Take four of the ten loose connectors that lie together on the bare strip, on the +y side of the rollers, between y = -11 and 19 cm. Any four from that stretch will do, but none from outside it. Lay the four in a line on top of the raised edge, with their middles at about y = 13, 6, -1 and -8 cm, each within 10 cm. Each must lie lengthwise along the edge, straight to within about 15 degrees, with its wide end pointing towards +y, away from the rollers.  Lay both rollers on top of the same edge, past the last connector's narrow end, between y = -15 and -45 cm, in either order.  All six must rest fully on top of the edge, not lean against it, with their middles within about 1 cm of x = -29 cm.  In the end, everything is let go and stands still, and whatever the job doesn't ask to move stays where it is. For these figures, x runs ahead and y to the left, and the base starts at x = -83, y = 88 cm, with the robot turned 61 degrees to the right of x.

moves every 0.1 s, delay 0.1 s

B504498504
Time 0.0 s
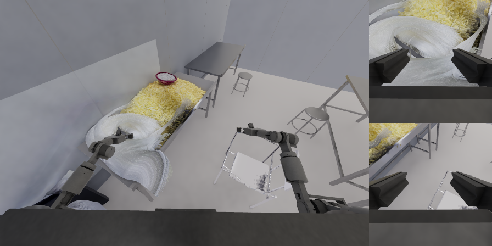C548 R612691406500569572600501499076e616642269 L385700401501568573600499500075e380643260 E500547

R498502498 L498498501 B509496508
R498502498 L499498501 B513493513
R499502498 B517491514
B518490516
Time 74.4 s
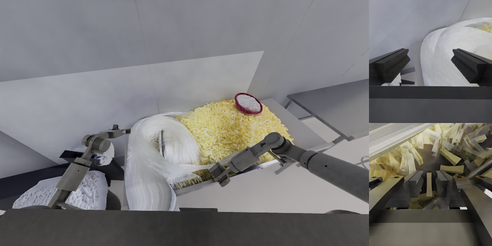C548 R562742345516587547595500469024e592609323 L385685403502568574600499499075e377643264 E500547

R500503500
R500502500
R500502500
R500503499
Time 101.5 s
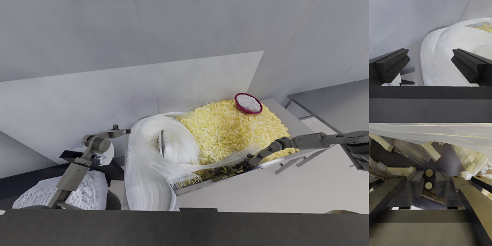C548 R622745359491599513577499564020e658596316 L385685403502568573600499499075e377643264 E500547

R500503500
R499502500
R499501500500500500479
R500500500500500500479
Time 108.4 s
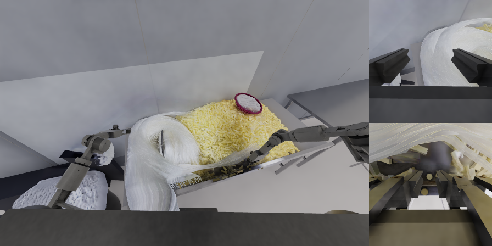C548 R625739357499600505596500527025e657591320 L385685403502568573600499499075e377643264 E500547

R499503500
R500503500
R500503500
R500502500
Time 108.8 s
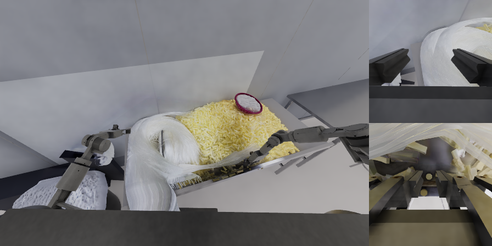C548 R625740357499600505596499527025e657592320 L385685403502568573600499499075e377643264 E500547

hold
hold
hold
R499500501500500500483
R498501502500500500483
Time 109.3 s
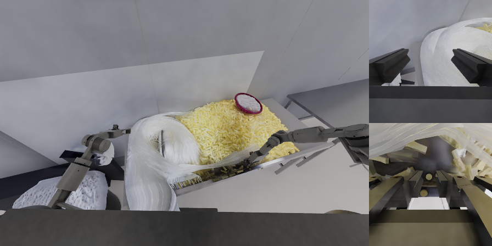C548 R625740357499600505596500527022e656592320 L385685403502568573600499499075e377643264 E500547

R498501502501500500488
R498501503
R499501503500500500505
R499501503
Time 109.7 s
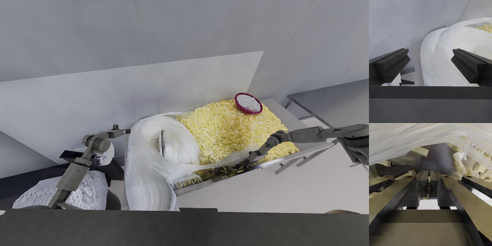C548 R624741359499600506596500527004e656592320 L385685403502568573600499499075e377643264 E500547

R498501502
R498501502501500500500
R498502502
R498502503
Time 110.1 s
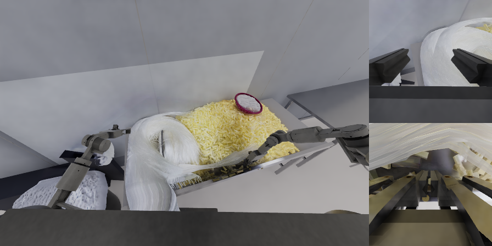C548 R623741359499600507596500526005e655593321 L385685403502568573600499499075e377643264 E500547

R499501502
R500502501
R500503500
R499503500
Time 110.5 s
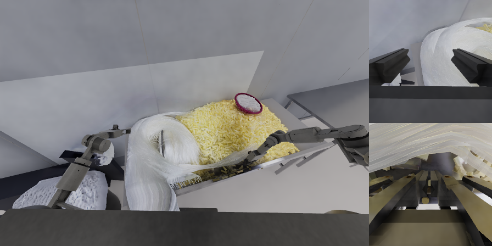C548 R623742360499600507596499527005e654594321 L385685403502568573600499499075e377643264 E500547

hold
R500502500
R500503500
R500503500
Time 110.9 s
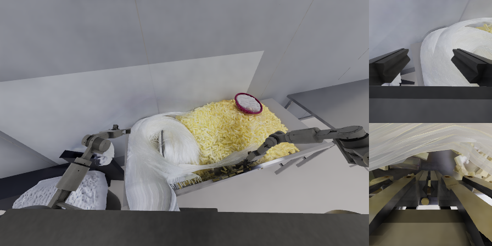C548 R623743360499600506596499527005e653595320 L385685403502568573600499499075e377643264 E500547

R500502500
R500503500
R500503500
R499503500
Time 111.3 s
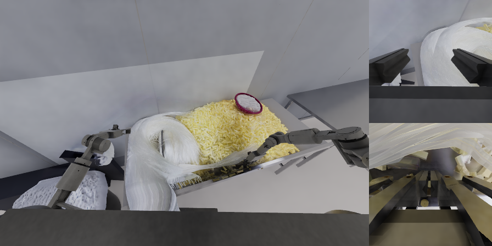C548 R623745360499600506596499527005e653596320 L385685403502568573600499499075e377643264 E500547

R500502500
R500501499501500500510
R500501499501500500510
R500500500500500500518
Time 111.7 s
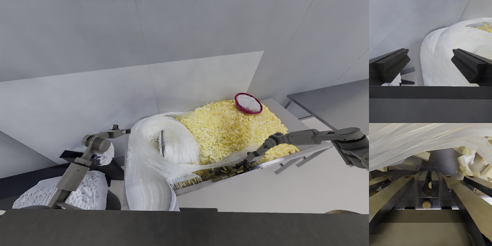C548 R622745359498600507596500527012e652596320 L385685403502568573600499499075e377643264 E500547

R500500500500500500513
R500500500500500500509
hold
hold
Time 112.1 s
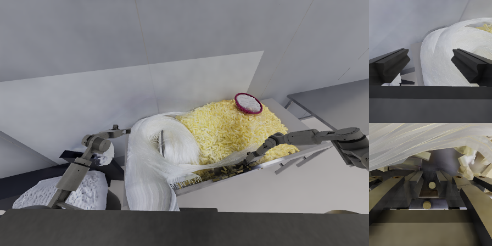C548 R622745360498600507596499527024e652597320 L385685403502568573600499499075e377643264 E500547

hold
R501501499
R502501498
R503500499499499500500
R502500499
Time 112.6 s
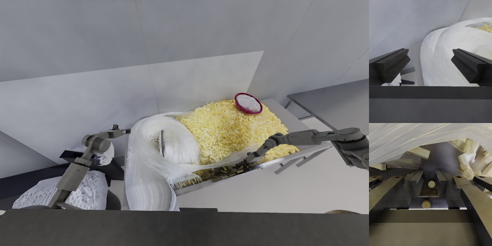C548 R623746359499600507596499528024e653597320 L385685403502568573600499499075e377643264 E500547

R501501497
R501501496
R501500497499500500500
R502500498
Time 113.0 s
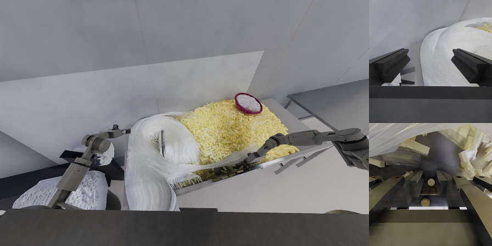C548 R623746358498600506596500528024e653597319 L385685403502568573600499499075e377643264 E500547

R501500498
R500500497499500500500
R501500497
R501501497
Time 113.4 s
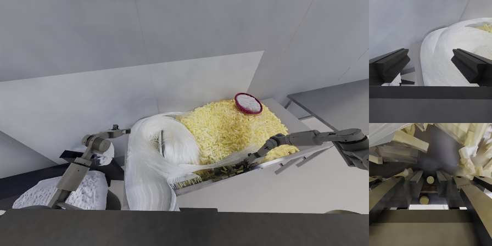C548 R624746357499600505596500528024e653597319 L385685403502568573600499499075e377643264 E500547

R501501497499500499500
R501500497
R501500498
R501500500500500500476
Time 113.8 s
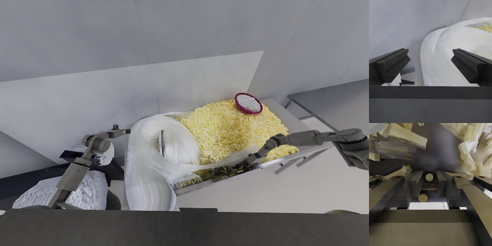C548 R625746355499600504596500527024e653597319 L385685403502568573600499499075e377643264 E500547

R500500500500500500476
R499499500500500500485
R500499500500500500492
R500500500500500500492
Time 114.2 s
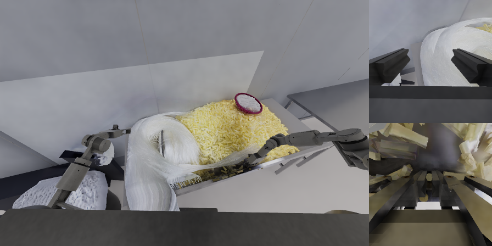C548 R624746355499600504596500527008e654596319 L385685403502568573600499499075e377643264 E500547

R500500500500500500492
hold
R500495500
R500490500
R504482503
R508476505501501500492
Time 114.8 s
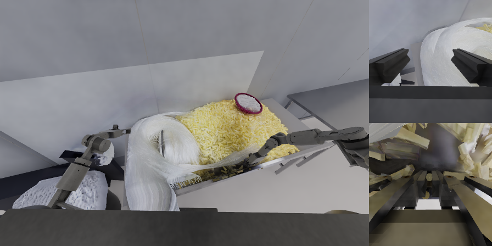C548 R624742355499600504596500527008e656593319 L385685403502568573600499499075e377643264 E500547

R515479500
R521484492
R515492493
R507498497
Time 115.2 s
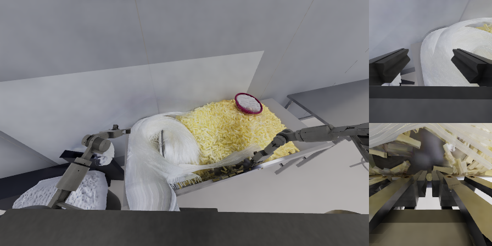C548 R632735354500600505597499526008e662587318 L385685403502568573600499499075e377643264 E500547

R503501498
R503501498
R503501498
R503501498
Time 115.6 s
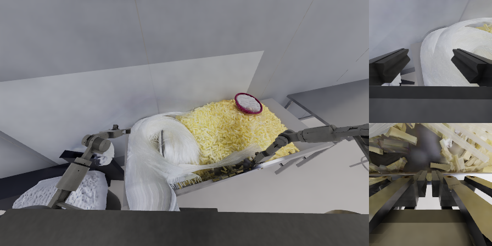C548 R632735353499600505596499527008e663587318 L385685403502568573600499499075e377643264 E500547

R503501498
R503501499499500500492
R502501498
R502501497
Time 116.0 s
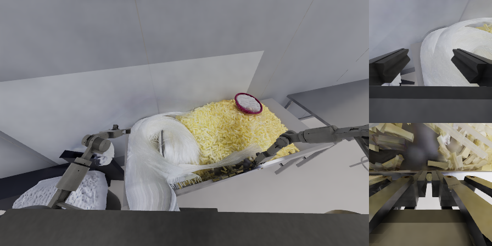C548 R634736352500600504596499527008e664587317 L385685403502568573600499499075e377643264 E500547

R503500498
R503500499
R502501499
hold
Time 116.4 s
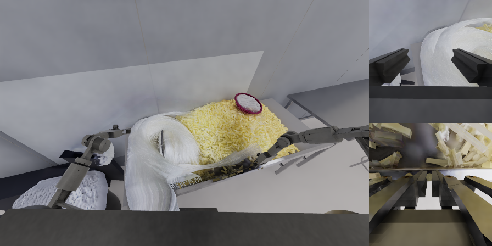C548 R635736351500600503596499527008e664587317 L385685403502568573600499499075e377643264 E500547

hold
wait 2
R500503500500499501492
R499506501
R500504501500500500519
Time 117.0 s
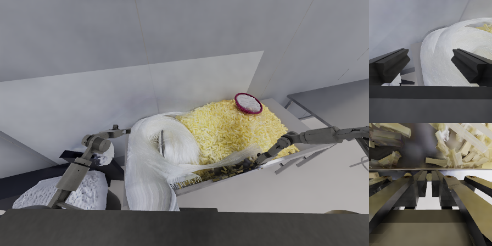C548 R636737352499600504596500527008e665587316 L385685403502568573600499499075e377643264 E500547

R500501501500500500519
R500500500500500500516
R500499500500500500505
R500494500
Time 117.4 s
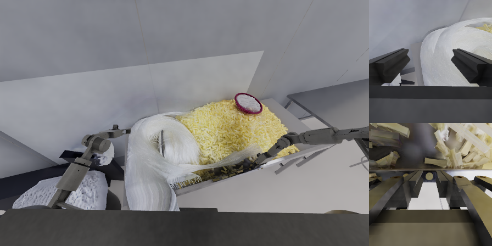C548 R635738352499600504596500528025e665587316 L385685403502568573600499499075e377643264 E500547

R500489500
R495481496502500500540
R492475493504500501540
R487474490504498502537
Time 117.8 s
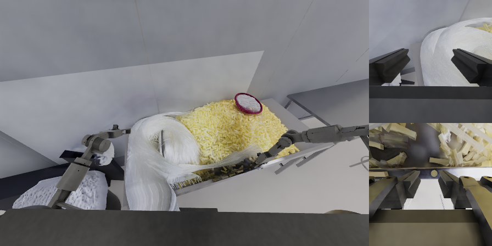C548 R632730350498600506596501527054e668582316 L385685403502568573600499499075e377643264 E500547

R487475490504499501518
R482475487504499501507
R481476486505499501500
R477476484505499501500
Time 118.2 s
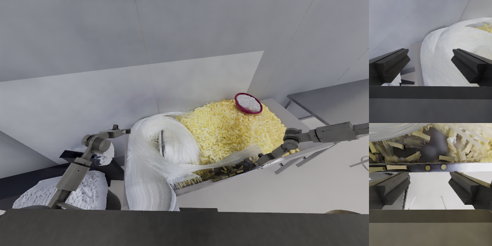C548 R624720344496599512596501526071e672576314 L385685403502568573600499499075e377643264 E500547

R474477482505498501500
R481485487503499501500
R489492492502499500500
R490493494
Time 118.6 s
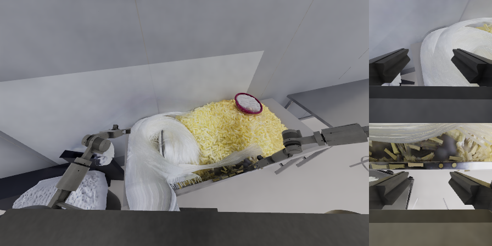C548 R617713338495598517596500527071e675576312 L385685403502568573600499499075e377643264 E500547

R489493493502499501500
R490494493
R491495493
R492495495501500500500
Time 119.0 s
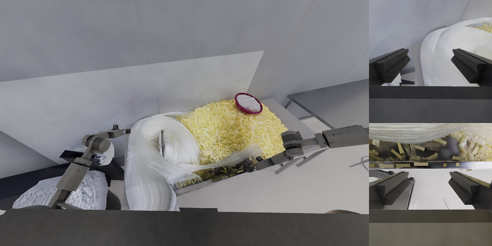C548 R613711335494598519596500528071e675577311 L385685403502568573600499499075e377643264 E500547

R493496495
R493496495501500500500
R494496496
R494497496
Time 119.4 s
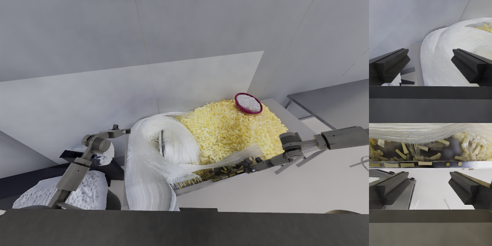C548 R610709334494598520596500528071e675578311 L385685403502568573600499499075e377643264 E500547

R494498496501500501500
R495498497e502506494
R496498497
R496498497
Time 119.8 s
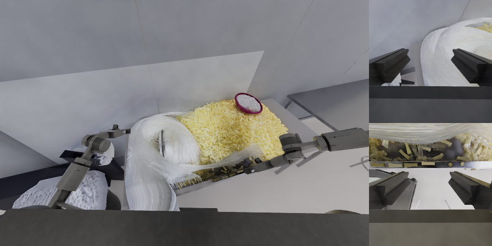C548 R607708332494598521596500528071e675579310 L385685403502568573600499499075e377643264 E500547

R496498497501500500500
R497498498
R497498498
R498498498
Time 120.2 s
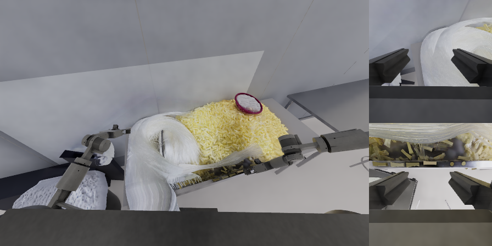C548 R606707331494597522596500528071e674581310 L385685403502568573600499499075e377643264 E500547

R498499498e502506494
R497499499e502507494
R497499497
R497498498501500500500
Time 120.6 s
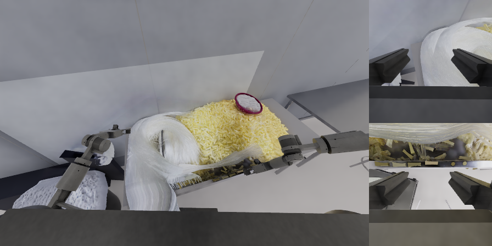C548 R605707331494597522596500528071e675582309 L385685403502568573600499499075e377643264 E500547

R498499498
R498499498
R497498498
R497498498
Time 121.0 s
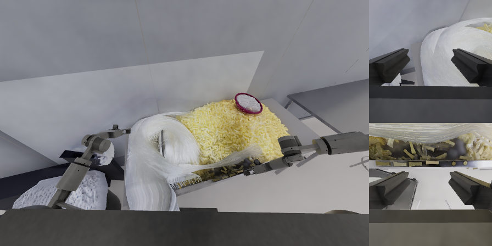C548 R604706330494597523596500528071e674583308 L385685403502568573600499499075e377643264 E500547

R498499499e503506493
Re503505493
hold
hold
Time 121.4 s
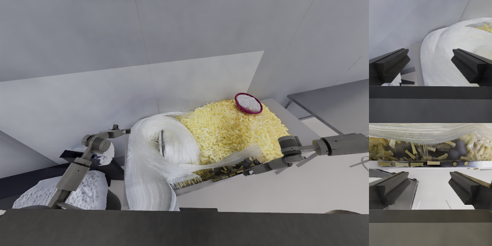C548 R603706330493597523596500528071e675585307 L385685403502568573600499499075e377643264 E500547

hold
hold
hold
hold
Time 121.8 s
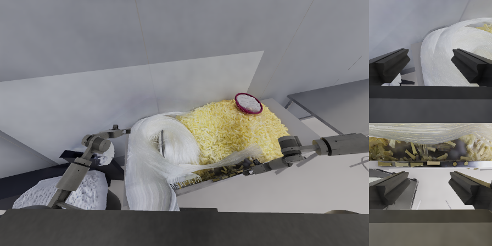C548 R603706330493597523596500528071e675585307 L385685403502568573600499499075e377643264 E500547

hold
hold
hold
hold
